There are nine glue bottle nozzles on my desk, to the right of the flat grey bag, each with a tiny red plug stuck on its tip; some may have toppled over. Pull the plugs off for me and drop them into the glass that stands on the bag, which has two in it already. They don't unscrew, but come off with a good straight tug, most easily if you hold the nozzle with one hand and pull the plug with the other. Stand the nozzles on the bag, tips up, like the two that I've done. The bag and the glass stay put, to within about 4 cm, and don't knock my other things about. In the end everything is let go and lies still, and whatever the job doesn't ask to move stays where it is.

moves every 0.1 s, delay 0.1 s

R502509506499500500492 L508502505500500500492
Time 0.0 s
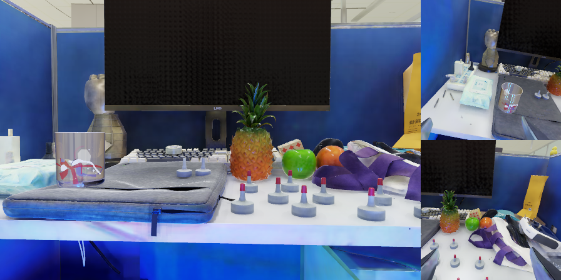C502 R568468316504488599599489495088 L419471314495503600598481505088

R504519512499499500492 L517504511500500500492
R504529519492494500488 L525504517501499500487
R503532523487490501491 L529502521502497499490
R502540527485487501488 L536502524503503500487
R501545530485486501491 L540501527503508500491
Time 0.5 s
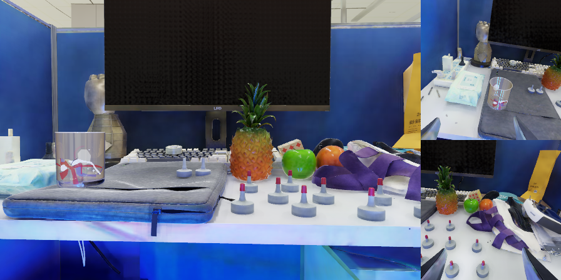C502 R572486326498509600599490503069 L433477322498506600599484503068

R501543531487487500488 L545501528503518501487
R501538532489487499491 L549501528503526501491
R501531530489487498489 L552499528503530502487
R500530526488488498493 L554499527503531502491
R498528518485488499500 L554499526504531502487
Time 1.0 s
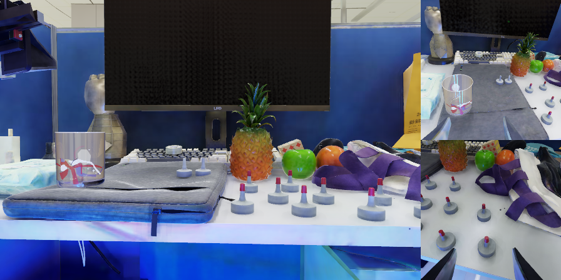C502 R574507339481534592597496522052 L453482335529510595595487472050

R497527512482488499500 L553499526505531502491
R496516504488492500500 L552500525506531502487
R496509498495496500500 L551501524506531502491
R498503498 L551503523505531502487
L551504523505531503490
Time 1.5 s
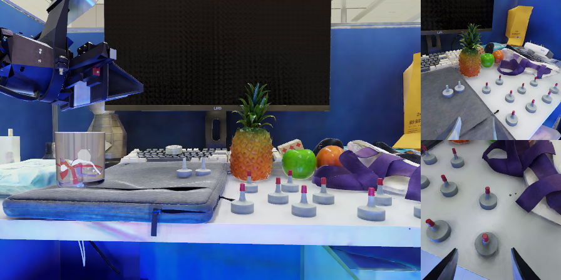C502 R574516343471550582594500533050 L479487350573510567568491427027

R498499499 L546505520505531502495
R498499499 L542507517505531502500
R499499500 L533506512504531502500
R499498500 L527505507504531501500
R499498500 L514503501502520501500
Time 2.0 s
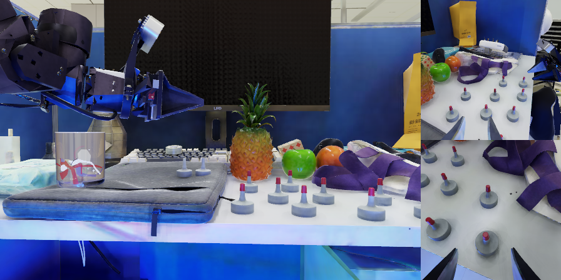C502 R574516343471550582594500533050 L497489361596508526526497404022

R498498500 L505502495501509501500
R498498500 L502498496501503500500
R499498500 L501497498
R499498500 L501497498
R498498500 L501497498
R498498500 L501497498
R499498500 L501497498
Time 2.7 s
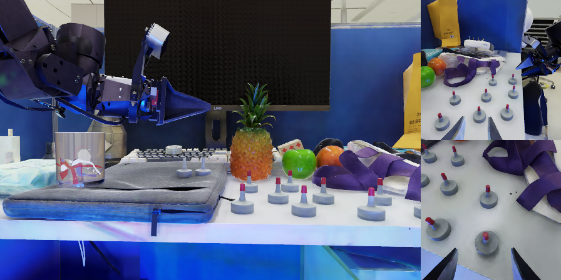C502 R574516343471550582594500533050 L498491361598509520520497402022

R498498500 L501497498
R498498500 L501498499
R498498500 L501498499
R498498500 L501498499
R498498500 L500498500
R499498500 L500498500
L500498500
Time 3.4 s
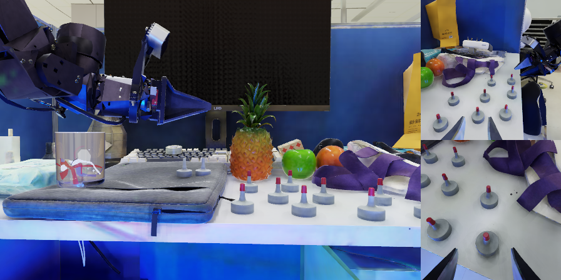C502 R573516343471550582594500534050 L498491360598508519519497402022

hold
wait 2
R499511506
R497522512
R497526513
R499522513
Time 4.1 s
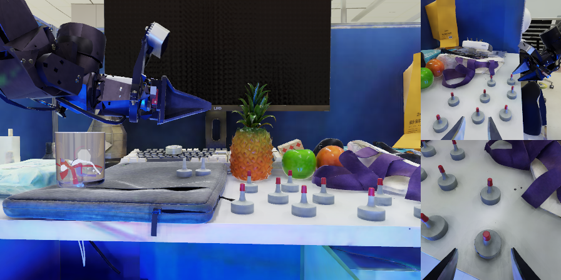C502 R572522345469551581594501535050 L498490360598508519519497402022

R500516511
R501512508
R501507504
R502506500
R502507498497502500460
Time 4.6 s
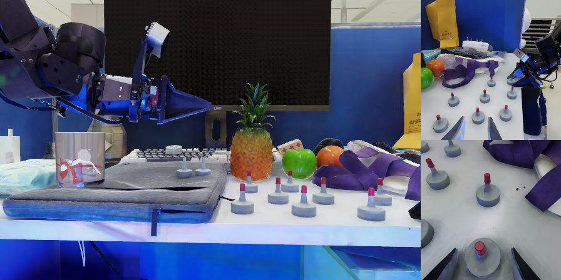C502 R572527349469547583594499535050 L498490360598508519519497402022

R502507498497502500460
R501507498497502500464
R501507498497502500469
R501496496497502500469
R500485495497502500469
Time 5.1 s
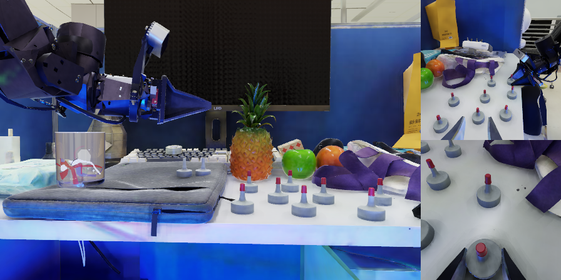C502 R572526349470548582594500535032 L498490360598508519519498402022

R489472497497498500490
R480467498496495499490
R464468501495488499490
R454473503494483498490
R446478505494479498490
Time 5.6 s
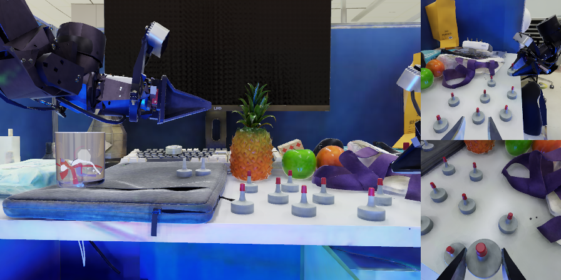C502 R559509351459550576588499548032 L498490360598508519519498402022

R442482506495479499490
R440486508496479499490
R440489509497479499490
R440491510498478500490
R440493510499478501490
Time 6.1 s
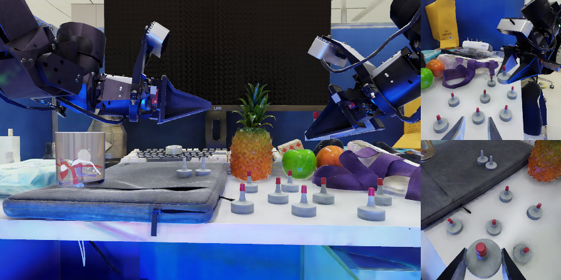C502 R530500357436553555565500576032 L498490360598508519519498402022

R446495508499478501490
R452495507500479501490
R462497504500478502490
R470499503500478503490
R483501499500486502490
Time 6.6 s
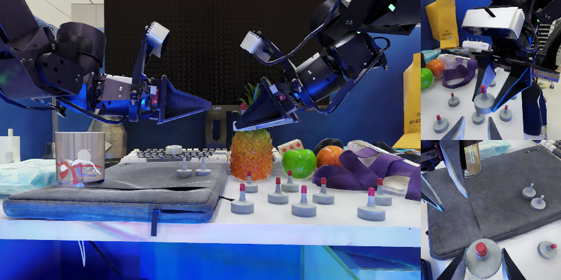C502 R508498363419550530535501594032 L498490360598508519519498402022

R493501496500494501490
R498499497
R498499498
R498499498
R499500498
R498500498
R498499498
R499499498
R499500498
R498500498
R498499498
R498499498
R499500498 L510500501
R498499498 L519500503
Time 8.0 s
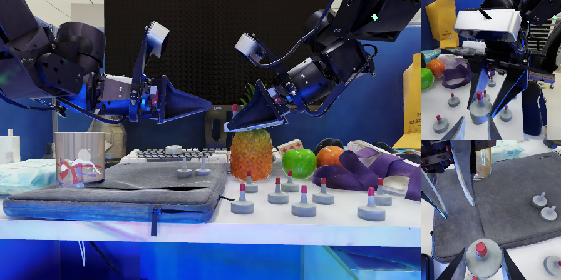C502 R507498363417549526530500595032 L499490360598508519519498402022

R498499498 L525502505
R499500498 L524506506
R499500498 L518507506
R498500498 L513507504
R498499498 L506507503
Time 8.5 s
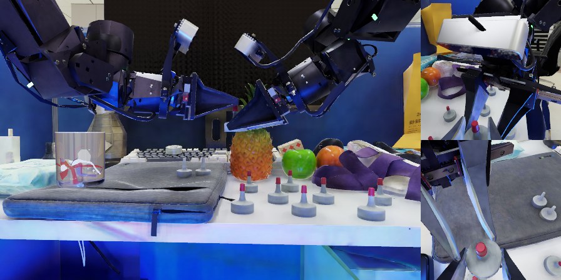C502 R507498363417549526530500595032 L509489362598507518518500402022

R498499498 L503506502
R498500498 L501506502498499501478
R499500498 L501506502498499501478
L502506501498499501491
R498499499 L502506501498499501493
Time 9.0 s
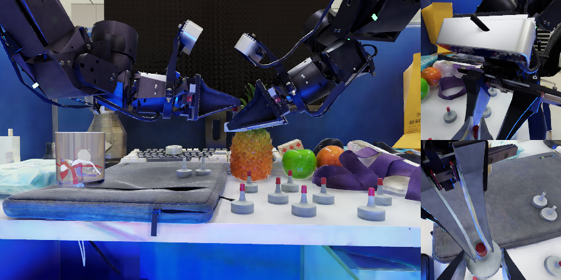C502 R507498363417549526530500595032 L510489362598507519519500402007

R498504498 L502502501498499501494
R498509499 L502497501498499501494
R498513499 L502493500
R499515498 L502487499
R500517498 L502482499
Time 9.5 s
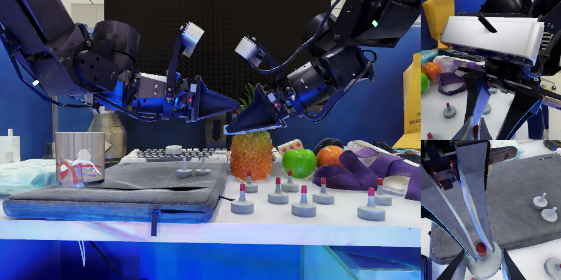C502 R507499363416548526529499596032 L509490362597510520520496402007

R501521498497501498490 L503478499503502498494
R502521498497502500490 L498476497504502497494
R502522497497502502490 L493474496505502496494
R503522498496503500490 L495474496506502496494
R502512499497502500490 L498486499504501498494
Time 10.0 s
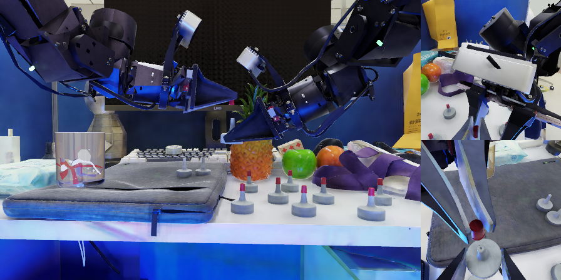C502 R506506361414545525529501596032 L507482362598508519519499402007

R500498503 L500503500
L501504499
L501504500
L501504500
L501504499
L500504500
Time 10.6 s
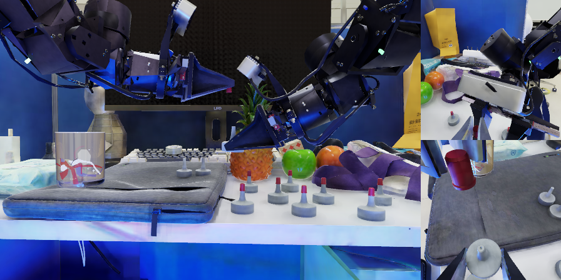C502 R506505362414544526529500596032 L507482362598508519519499402007

L501504500
L501504500
L501504500
L500504500
L501504500
L501503500
R495500504500501499490 L488503499498497503494
R490500509499502499490 L476503498496493506494
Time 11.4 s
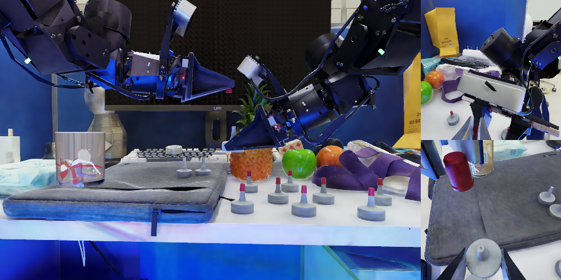C502 R506505363414544527530501595032 L507483361598509519520498402007

R483500516499508498490 L460502502496491507494
R477501519498513498490 L452503506497490508494
R470501526499515498490 L445509510496490508494
R467501532499516498490 L443510513496491508494
R465503534499517498490 L442512515496492508494
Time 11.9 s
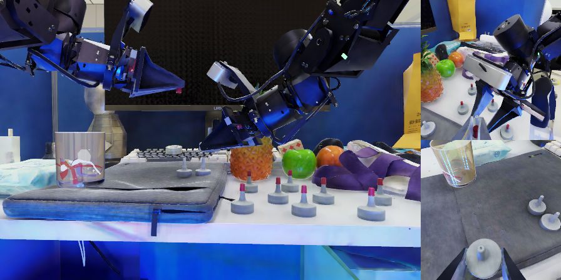C502 R494506373421547540546501589032 L483483365592521534536497407007

R465504535499518498490 L443511516496492507494
R465508535499518498490 L445511516497492507494
R466511534499517499490 L447511516497492507494
R471518529498517499490 L454514514496493507494
R475522526499518499490 L460518513495493507494
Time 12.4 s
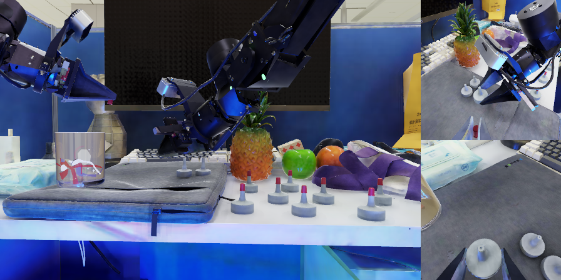C502 R477511389435549558567500574032 L455486374582533547550498413007

R483523519499514499490 L471521509495492507494
R489523513500510499490 L480522506496491507494
R495517507500506500490 L490516503497494504494
R499511506501504500490 L496509501498497502494
R501506503 L499504500
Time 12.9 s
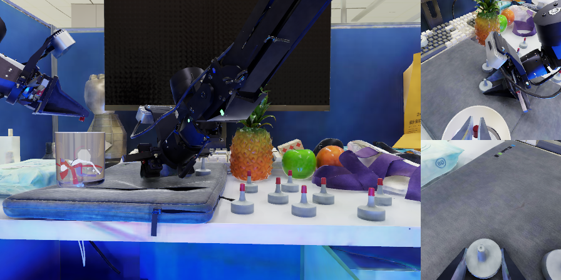C502 R470520394443550565576501565032 L447493377574541553558499419007

R502506501 L500504500
R502505500 L500503500
R502505500 L499503500
R502505500 L499503500
R502505500 L500503500
R502505500 L500503500
R503504500 L499503500
R502504500 L499503500
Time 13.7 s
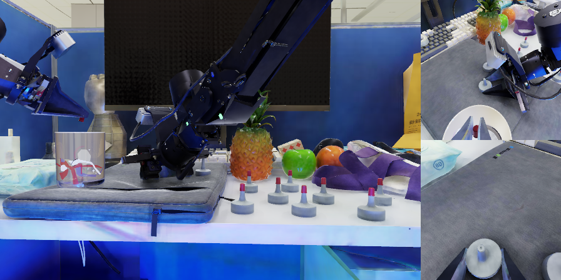C502 R470521394444549566576500565032 L447493377574541553559499419007

R502504499 L500503500
R502504499 L500503500
R502504500 L499503500
R502503500 L499503500
R502503499 L500503500
R502504499 L500503500
R502504499 L499503500
R502503500 L499503500
R502503499499500499514 L500503500499500500516
R502504499499500499513 L500503500499500500516
R502504499499500499510 L500502499499500500511
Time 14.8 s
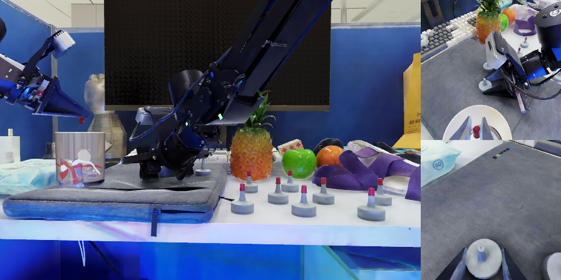C502 R470521394443549566576500565043 L447493377574541553559499419020

R504505499 L499502499
R509495494 L498495497
R514486489 L498488494
R525478482 L506482489
R532469478501501500500 L515479486
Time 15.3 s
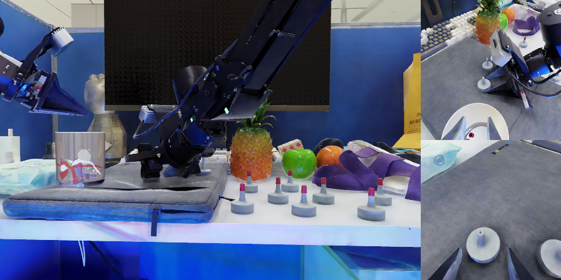C502 R475520389446553565577501564043 L447489375574542553559499419021

R541465475503501502500 L528487484501503498500
R545465473504501503500 L536495483500505496500
R549472471504501502500 L540500484501507494500
R550476469504501502500 L541499486503508493500
R551481469504501502500 L542500487504509492500
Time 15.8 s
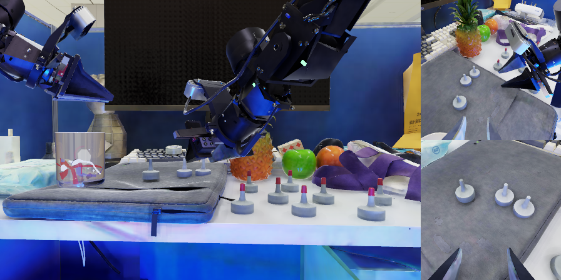C502 R500510374449554568580500560043 L463487367581536547551497414021

R551484470504501502500 L544500487504510492500
R551486470503500502505 L544503488503510492500
R551488470503500502505 L544504488502510492500
R551491469504500502500 L543503490503510492500
R551493469504500501500 L542502491503510492500
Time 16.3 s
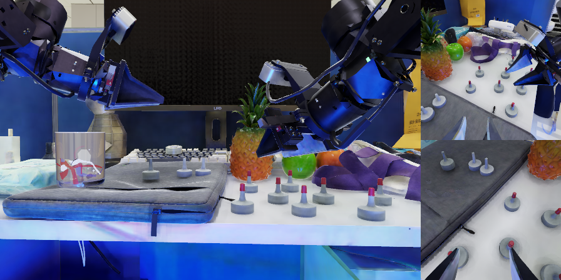C502 R525508360452553570583501556048 L483488362590525536538497408021

R550496470503499501500 L538502494503510491500
R550499471503499501500 L534500497503510491500
R544506473502499501500 L526498500504509492500
R537510477502499500500 L522497500504509492500
R522514488 L512498500502506494500
